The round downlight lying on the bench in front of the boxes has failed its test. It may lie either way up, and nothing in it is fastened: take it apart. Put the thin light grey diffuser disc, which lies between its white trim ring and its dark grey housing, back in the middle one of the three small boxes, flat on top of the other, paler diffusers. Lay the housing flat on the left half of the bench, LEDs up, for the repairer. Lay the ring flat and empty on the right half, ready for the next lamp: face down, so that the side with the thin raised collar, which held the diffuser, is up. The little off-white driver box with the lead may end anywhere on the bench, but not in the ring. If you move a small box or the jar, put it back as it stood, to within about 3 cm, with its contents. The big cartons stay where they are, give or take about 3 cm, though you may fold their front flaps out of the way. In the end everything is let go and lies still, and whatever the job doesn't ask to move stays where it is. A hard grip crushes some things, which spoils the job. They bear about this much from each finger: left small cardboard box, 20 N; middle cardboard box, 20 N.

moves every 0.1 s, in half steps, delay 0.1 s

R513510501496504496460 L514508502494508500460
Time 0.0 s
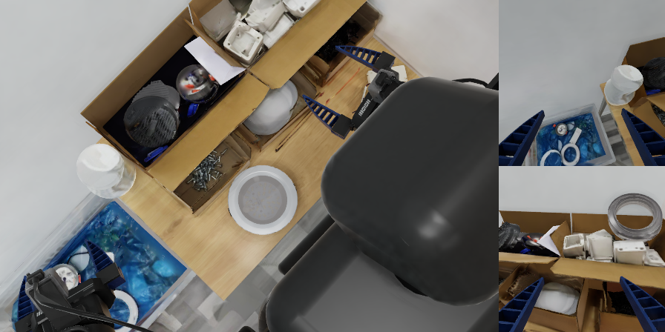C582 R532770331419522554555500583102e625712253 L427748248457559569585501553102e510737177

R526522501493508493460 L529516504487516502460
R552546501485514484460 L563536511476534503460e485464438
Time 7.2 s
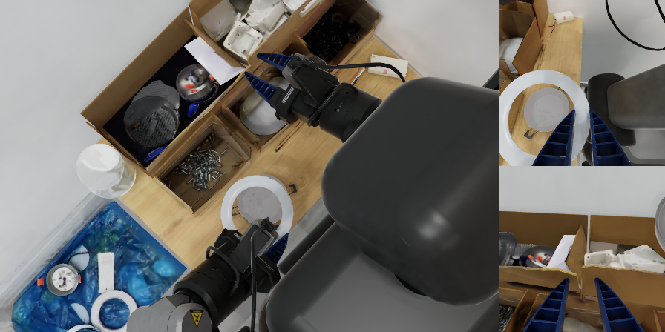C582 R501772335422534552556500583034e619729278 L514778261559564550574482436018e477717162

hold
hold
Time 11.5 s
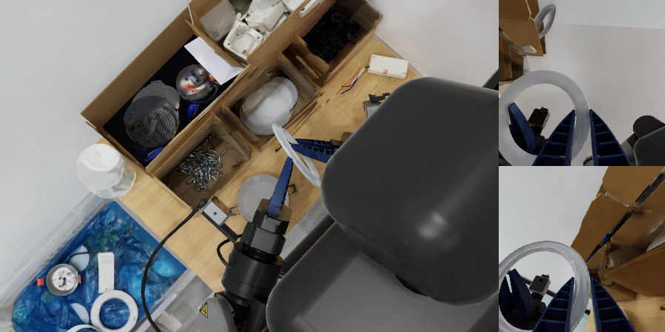C582 R519776299402488516498587550021e620728277 L518751289531469590484405472018e515736176

hold
hold
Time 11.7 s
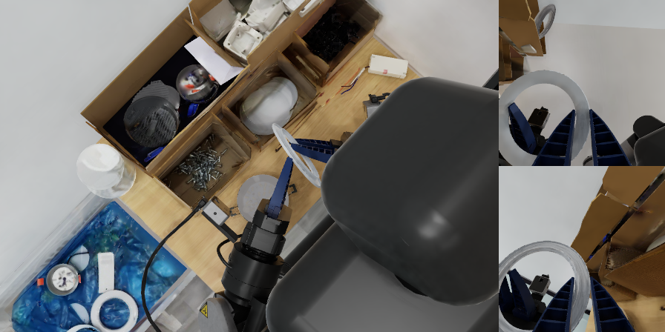C582 R519776299402488516497587550021e620728277 L518751289531469590484405472018e515736176

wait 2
L500500500500500500523
L500500500500500500523
L499500501500500500518
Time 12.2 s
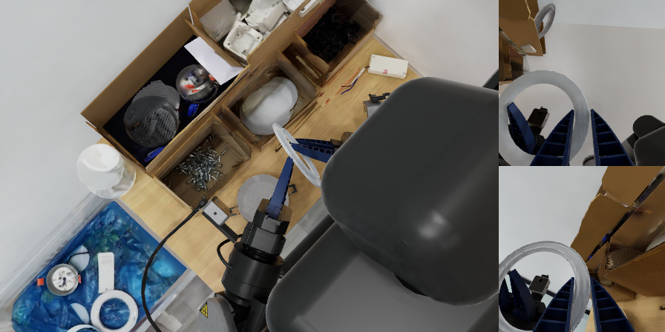C582 R519777300402488516498587549020e620728277 L518751289531468590484405472030e515736176

R499494499
R499494499
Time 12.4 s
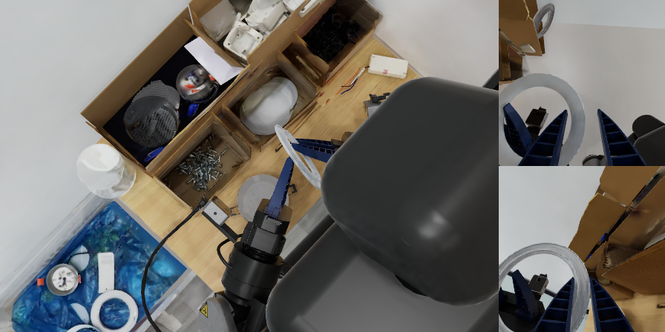C582 R519777300402489516498587549020e620728277 L518750289531468589484405472039e515736176

R499496499
hold
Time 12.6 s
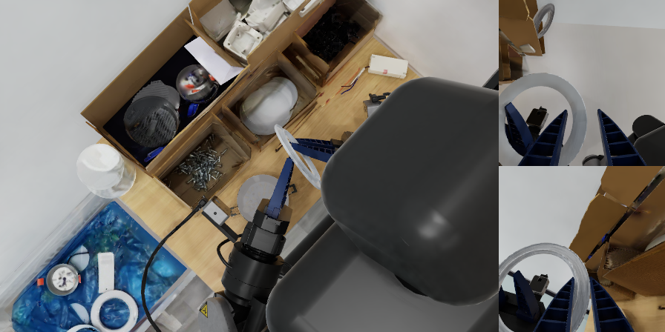C582 R519777300402488516498587550020e620728277 L518750289531468589484405472039e515736176

L491506489
L482510478
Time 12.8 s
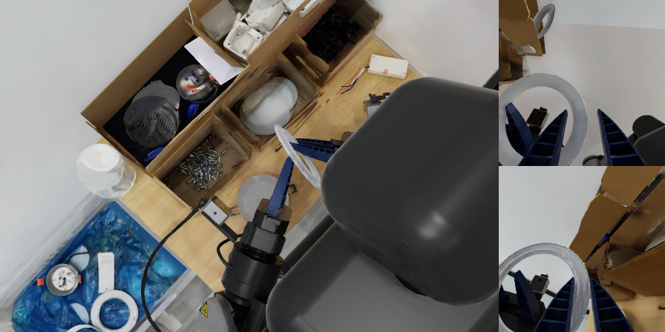C582 R519777300402488516498587550020e620728277 L518751289531468590484405472039e515736176

R507502504505504494490 L467520462
R516506506512508487490 L459524450
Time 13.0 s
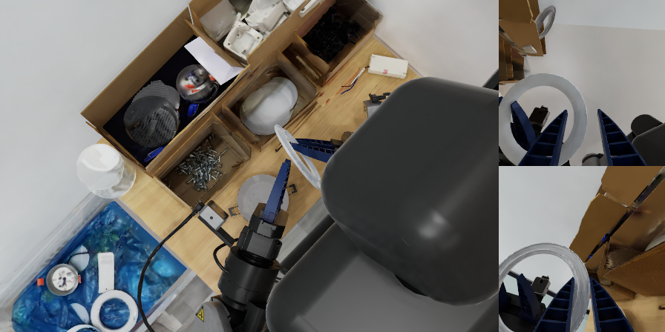C582 R519777300402488516498587550020e620728277 L516751287531468590484405472039e514735176

R533514514522514469490 L464532465477496498500
R546518520530520457490 L475538483459492495500
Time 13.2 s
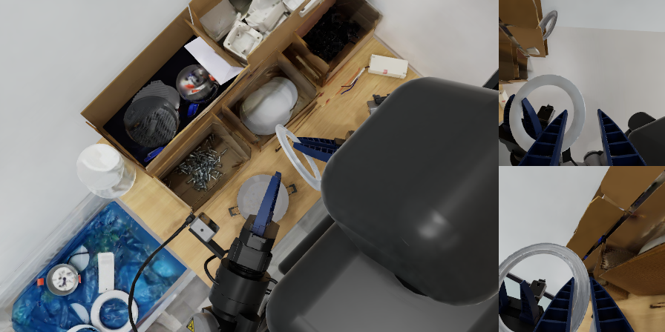C582 R521778301402495519507583556020e623725273 L511755282530471591483405475039e512734173

R558520525535518448490 L490536493447488496500
R564524528536516441490e544426442 L499536501442486496500
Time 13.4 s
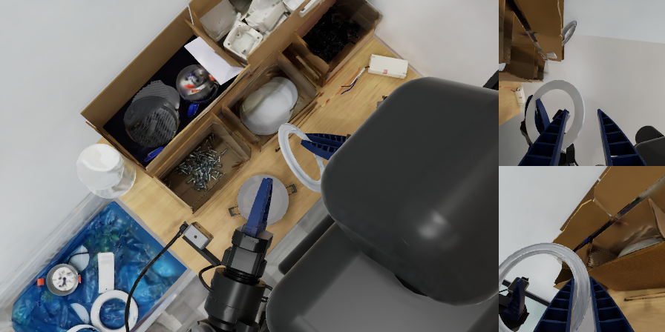C582 R526780303404509526524573564020e628719268 L508759281526486596482402491039e512730167

R564530533536512441490 L503524503451490513540
R563536532534510441490 L506518503459498531540
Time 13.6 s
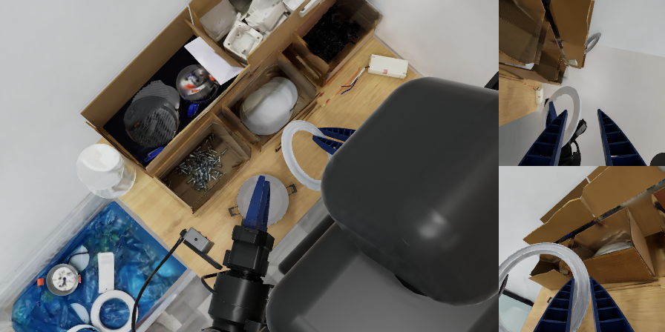C582 R530783305407521532538560570020e631713263 L508762282522502598480402506039e511726161

R566556546534508441490 L506510503473508545540
R568570556531506442490 L509498502485518556530
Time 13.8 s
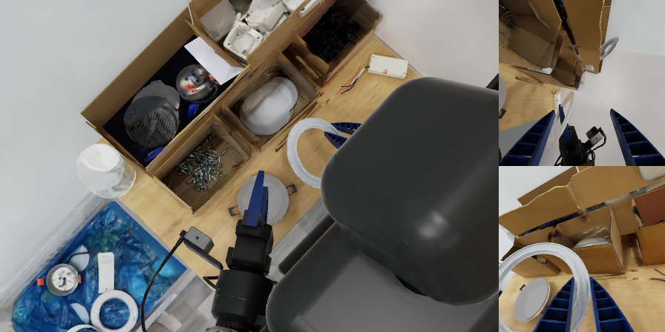C582 R539789310417539539553536577020e632708258 L507765282518523596494403524079e499720157

R561576558524504449490 L507498501494528564518
R550570553517500457490 L507500495496538574506
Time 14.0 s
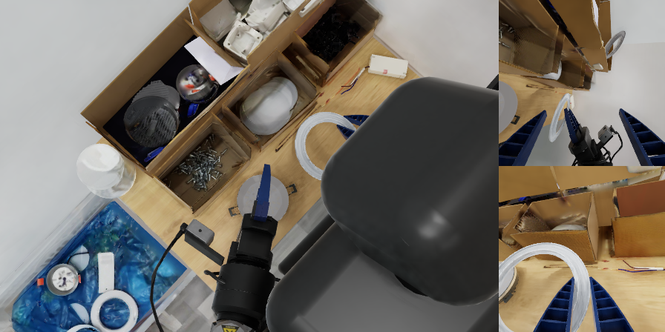C582 R546796315427551545560516579020e631707256 L508766283518531593515405528098e481716160

R528558538511498472490 L504516496491542570500e361446595
R508544524506498487490 L505524497486542563500
